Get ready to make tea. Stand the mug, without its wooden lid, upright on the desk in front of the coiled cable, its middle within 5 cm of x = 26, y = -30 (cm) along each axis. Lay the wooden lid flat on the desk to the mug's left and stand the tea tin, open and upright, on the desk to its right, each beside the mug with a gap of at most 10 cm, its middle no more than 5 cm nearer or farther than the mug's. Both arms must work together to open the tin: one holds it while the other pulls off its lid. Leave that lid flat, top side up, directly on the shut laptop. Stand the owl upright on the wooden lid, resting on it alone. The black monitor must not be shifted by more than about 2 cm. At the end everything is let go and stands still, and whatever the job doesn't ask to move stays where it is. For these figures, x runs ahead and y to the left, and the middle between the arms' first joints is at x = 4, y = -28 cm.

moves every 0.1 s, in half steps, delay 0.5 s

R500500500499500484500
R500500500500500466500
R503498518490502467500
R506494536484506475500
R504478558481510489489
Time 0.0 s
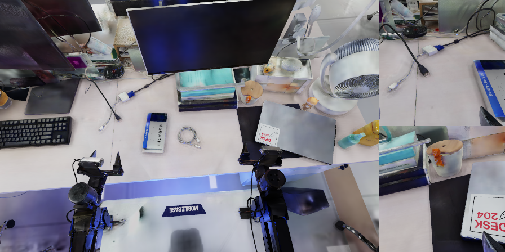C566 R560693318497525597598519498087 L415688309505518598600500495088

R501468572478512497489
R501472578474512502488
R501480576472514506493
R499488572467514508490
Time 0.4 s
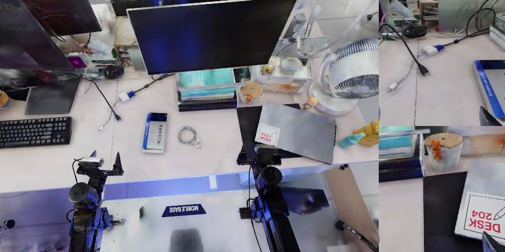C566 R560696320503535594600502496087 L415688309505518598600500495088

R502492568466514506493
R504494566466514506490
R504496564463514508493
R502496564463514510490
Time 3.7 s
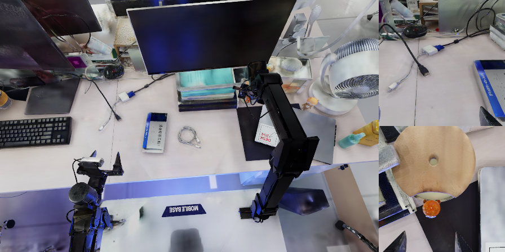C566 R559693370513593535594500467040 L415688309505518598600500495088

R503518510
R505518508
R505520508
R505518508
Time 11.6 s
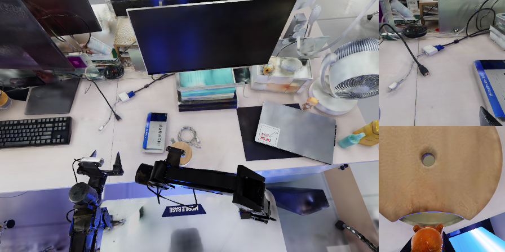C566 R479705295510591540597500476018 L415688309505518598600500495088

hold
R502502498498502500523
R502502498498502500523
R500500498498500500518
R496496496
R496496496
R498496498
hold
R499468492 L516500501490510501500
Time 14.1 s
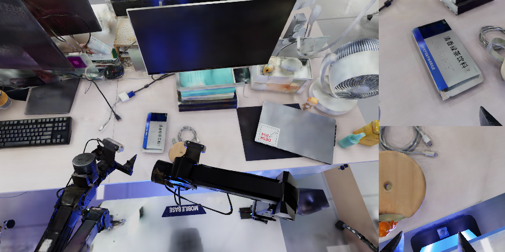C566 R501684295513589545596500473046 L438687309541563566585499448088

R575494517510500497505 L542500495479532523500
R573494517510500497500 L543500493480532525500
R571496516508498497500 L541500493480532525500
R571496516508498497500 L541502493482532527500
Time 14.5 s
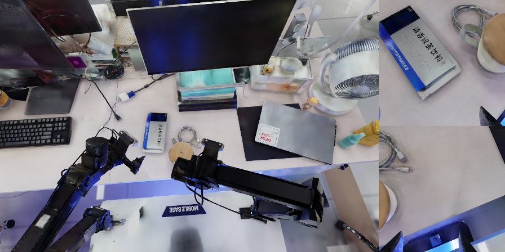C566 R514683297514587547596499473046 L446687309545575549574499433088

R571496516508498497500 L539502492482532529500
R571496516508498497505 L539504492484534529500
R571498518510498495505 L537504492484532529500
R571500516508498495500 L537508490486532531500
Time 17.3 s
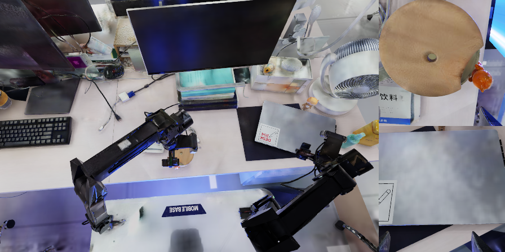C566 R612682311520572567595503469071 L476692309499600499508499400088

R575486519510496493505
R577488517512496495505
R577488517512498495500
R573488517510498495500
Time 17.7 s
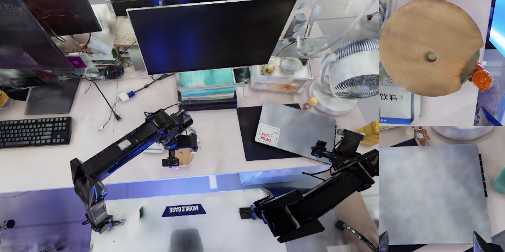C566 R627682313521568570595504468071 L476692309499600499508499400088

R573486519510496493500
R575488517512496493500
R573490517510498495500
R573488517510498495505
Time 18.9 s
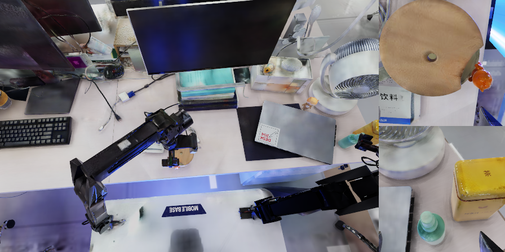C566 R670681320525559577595503468082 L476692309499600499508499400088

R520492507506496498505
R522492505506496498500
R518494503506498500500
R516492505506498498500
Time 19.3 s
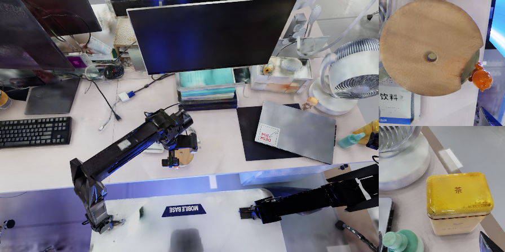C566 R679681322526556578595502468082 L476692309499600499508499400088

R514492505506498498500
R516492505506498498500
R516492505506498498500
R510492505
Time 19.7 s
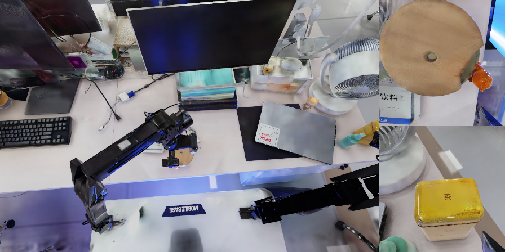C566 R683681322526555579595502468086 L476692309499600499508499400088

R502492502
R500492502
R500490502
R500492502
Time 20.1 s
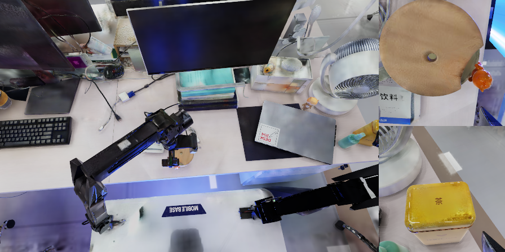C566 R686681323526554580595502467086 L476692309499600499508499400088

R500492502
R500494502
R500494502
R502496502
hold
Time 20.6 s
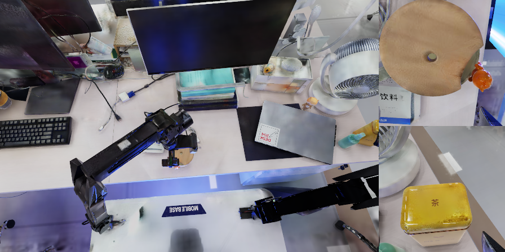C566 R686681323526554580595503468086 L476692309499600499508499400088

hold
hold
hold
L502506502
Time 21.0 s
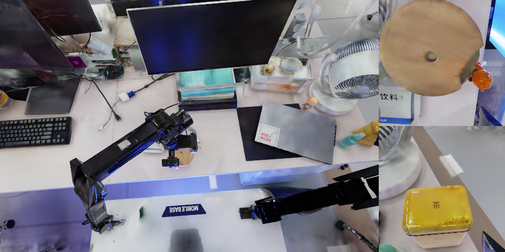C566 R686680323526553581595503468086 L476692309499600499508499400088

L506510502
L508516504
L508520504
L508522504
L508522504498502500500
L508522504
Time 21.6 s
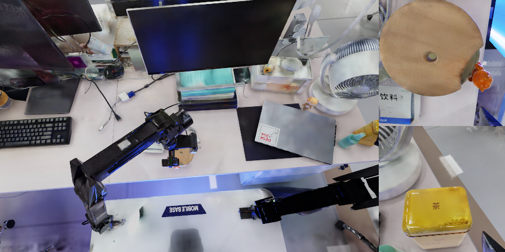C566 R686680323526553581595503468086 L476692309499600499508499400088

L508520502
L508522502
L506522502
L506522500
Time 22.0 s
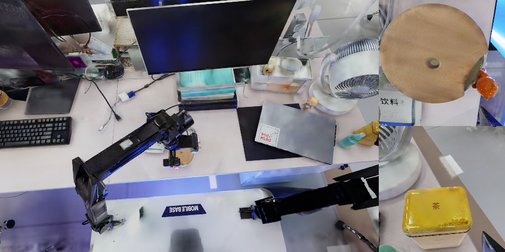C566 R686680323526553581595503468086 L477695310499600499508499400088

L504522500
L504522500
L504522500
L504522500
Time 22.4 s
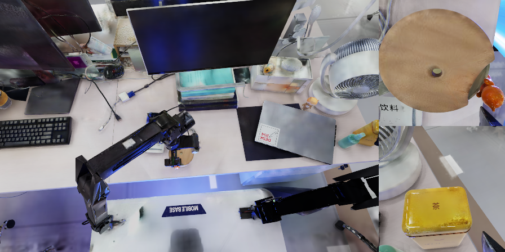C566 R686680323526553581595503468086 L477697310499600499507499400088

L504524500
L504524500
L504524500
L504526500
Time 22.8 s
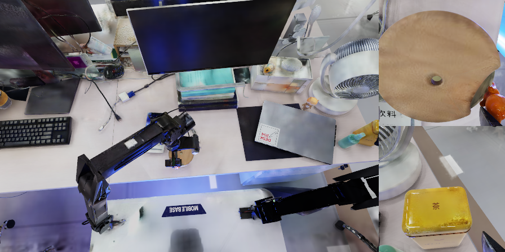C566 R686680323526553581595503468086 L477700310499600499507499400088

L500500500
L500500500
hold
L498506498
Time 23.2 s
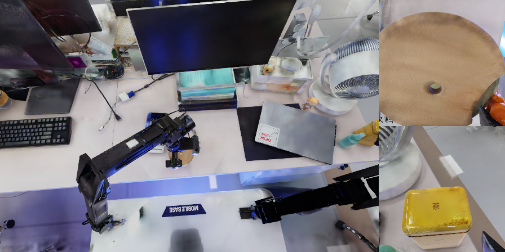C566 R686680323526553581595503468086 L478701310499600499507499400088

L500504498
L500502498
hold
hold
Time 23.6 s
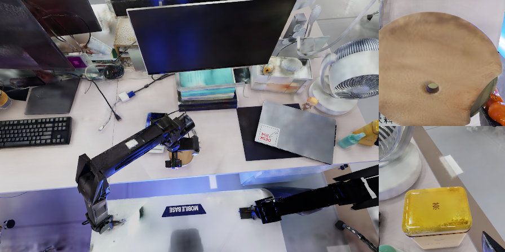C566 R686680323526553581595503468086 L477701310500600499507499400088

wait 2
R509516511492490501500 L500502498498500500485
R519532521486480505500 L500502500498500500485
R510544525488484507500 L500502500498500500491
R498542528492490507500 L502502500498500500492
R500526532 L502502500498500498492
R506520530 L502502500500500498492
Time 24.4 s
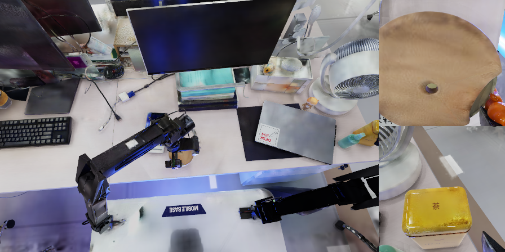C566 R688680324525553581595502469086 L477701310499600499507499400083

R508522527 L502486498
R509520523 L502474500
R509516517 L502468500
R507510508 L500476500
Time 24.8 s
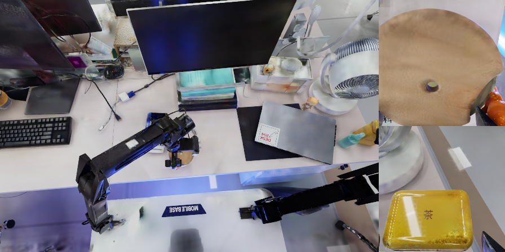C566 R690686329516558580597504478086 L477701310499600498507498400081

R504504500 L496480498500500502504
R504502496 L496480498
R502502496 L498478500
R502502496 L498480500
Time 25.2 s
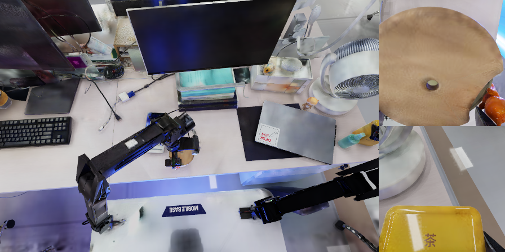C566 R690690335516558580598503478086 L478698310500600498507498400080

R502502496 L498480500
L496482500
L496488500
L498494500
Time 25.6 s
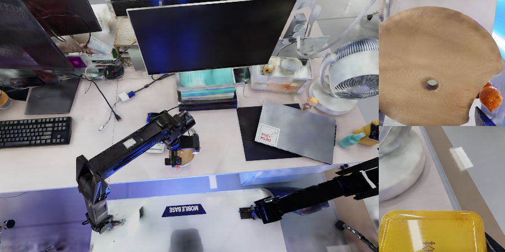C566 R691690335516558580598503478086 L478695310500600498507498400080

hold
R500498500500500498481
R500498500500500498481 L498496500
R502496500500500498485
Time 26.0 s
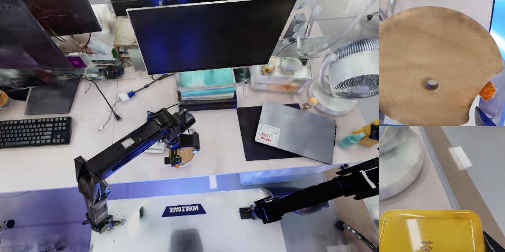C566 R691691335516559579597503478086 L478693310500600498507498400079

R502498500500500498485
R500498500500500500485
hold
hold
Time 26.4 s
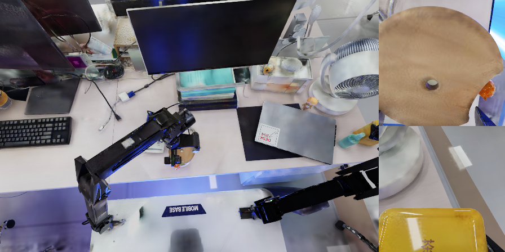C566 R691691335516559579597503477083 L478692310499600498506498400079

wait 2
R500474500 L472500492500492500500
R500450500 L445500485500484500500
R501446478504502498490 L431498482500480498500
R503462452504504500490 L433498484502480498500
R502476430502506502490 L435500484502480498500
R497474428 L433500482502480498500
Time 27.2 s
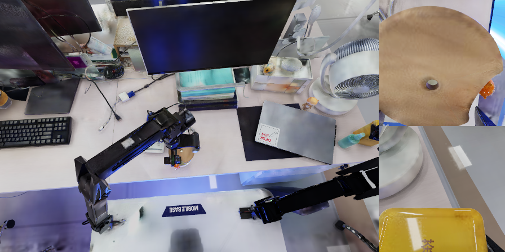C566 R691690334517560578597503476083 L476693309499600498508498400079

R480476437506498498490 L433500482502480498500
R465478444506494500490 L433500482502480498500
R451478453506488498490 L433504484502480498500
R443478458506484498490 L433506482500480498500
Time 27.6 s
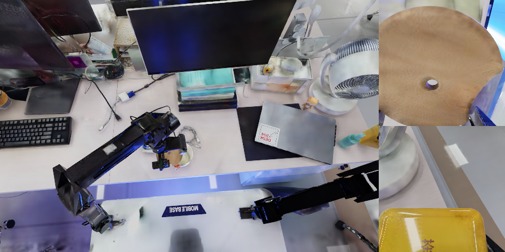C566 R693684326521560577596503471083 L463692304499600497520498402079

R430482470508480499490 L441522484500484498500
R423484475508478499490 L447536485500486498500
R421484485508478499490 L465554490500490498500
R419482489508478501490 L480566497502494498500
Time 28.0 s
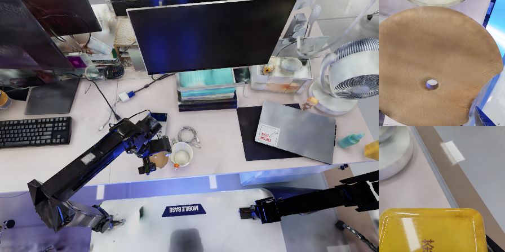C566 R687681312521561576596503471083 L448692300500600498535499406079

R418484497508476501490 L496572502
R416486501508476501490 L502572506
R413488509508476501490 L503568508
R415486511510478503490 L504566506
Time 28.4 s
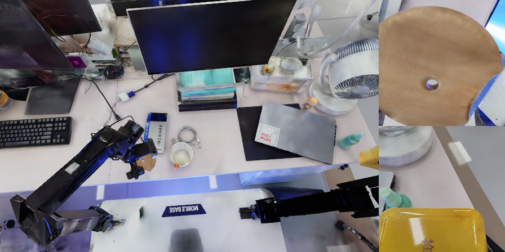C566 R676679306515561578598503480083 L438697297499600497544498410079

R415486517510478503490 L504550506
R415488521510476503490 L502536506
R414488523510476503490 L502518506
R414488523510476505490 L500510502
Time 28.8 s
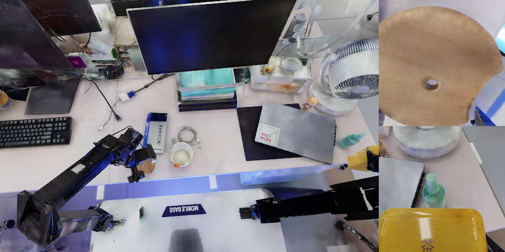C566 R661678304505561579600502492083 L437711296499600498545498411079

R414488523510476505490 L500506500
R416490523510476505490 L498504498
R416490523510476505490 L498504498498502500514
R414490523510476505490 L498504498498502500509
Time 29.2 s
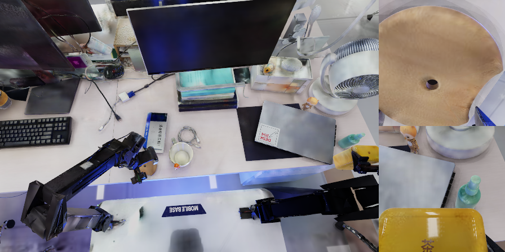C566 R647677305495561579600502505083 L438718297500600499545499411079

R413490521510476507490 L500492498498502500507
R413490521510476507490 L498478498
R417490519509476509490 L498470498
R417490519507476508490 L514456497502494492500
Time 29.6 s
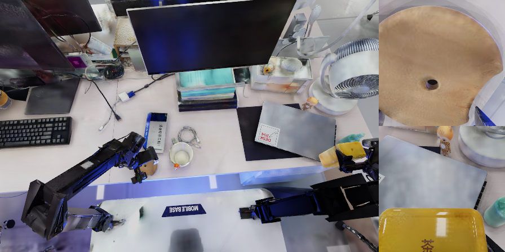C566 R633676307484561578598501520083 L437718297500600499545499410081

R415490517507476508490 L530446494507488484500
R415490517507476508490 L541440491507484480500
R415492515505476508490 L551448489509480479500
R415492515505474508490 L559456490511478477500
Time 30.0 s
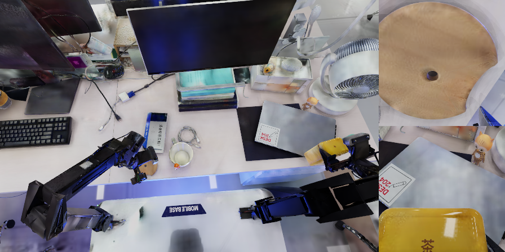C566 R618676310472561575594500535083 L437715297500600499544499410087

R415494513503474508490 L567462490514476475500
R415494513503474510490 L570462494516474473500
R415494511501474510490 L570464494518474475500
R415496511501474510490 L570464496518474475500
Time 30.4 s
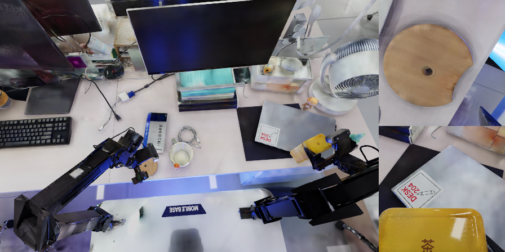C566 R603675312460560570587500550083 L444705296510599505550499414087

R417496509499474508490 L568466498520472475500
R417496509499472508490 L568466500522472475500
R417494509499472510490 L568468500523472477500
R417496509499472510490 L570468500523470477500
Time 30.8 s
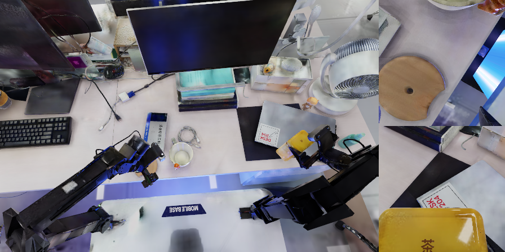C566 R587675314447559561575499566083 L459698293525595518562499421087

R417496509497472510490 L570472500525470478500
R417496511497470510490 L572476501525470478500
R419496511497472510490 L572480501525472478500
R419496509498472508490 L572484501525472478500
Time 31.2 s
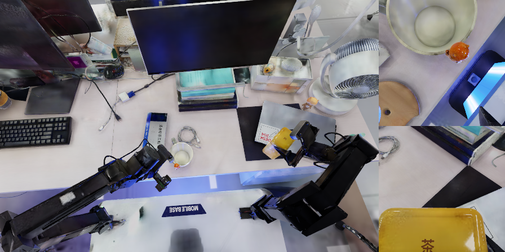C566 R574674316437559550562498579083 L470694292533589532570499429087

R421498509498472508490 L574486501527472478500
R421500509496472508490 L576486501529470478500
R421502511496474508490 L576492503531470478500
R421502511496476508490 L574496505531472480500
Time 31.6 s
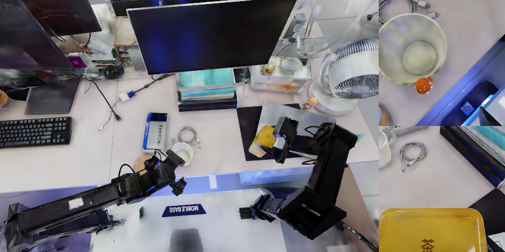C566 R559674317428559536544499590083 L484691290536579549580501440087

R421506511496478508490 L569502512531472480500
R423510511496480508490 L567504520531472480500
R425518511496482506490 L560510532531472482500
R427524509496484506490 L554514541531474482500
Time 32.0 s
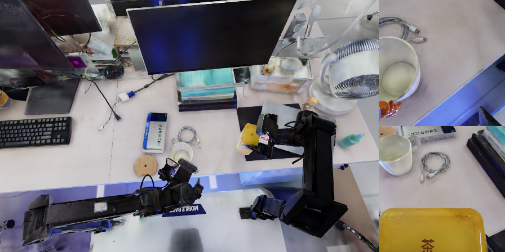C566 R545675319422559520525499597083 L498692288534566567588503452087

R439542506494488506490 L545518549533474484500
R454556505494492506490 L539518555533474486500
R474548502494498506490 L533516554533476488500
R488532501496500506490 L525510548529480490500
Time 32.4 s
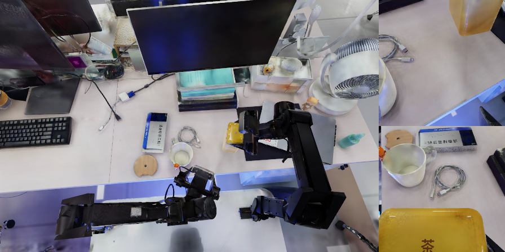C566 R531677321420559508510499600083 L511697290528550582594504465087

R494518500498500506490 L520504537525482492500
R494514496496498506490 L514500531518484493500
R494508496496498506490 L510500525516488495500
R494506496496500506490 L507500522514490495500
